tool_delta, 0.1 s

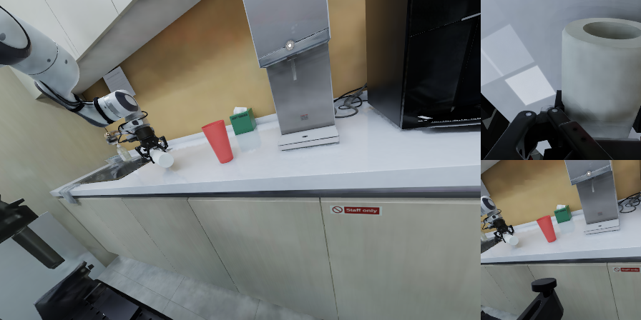R -477 166 728, 15 97 -18, 77 0 63, 63. Camera 222, -12 37 92, 95 31 0

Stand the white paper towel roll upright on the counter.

R493501495501508502486
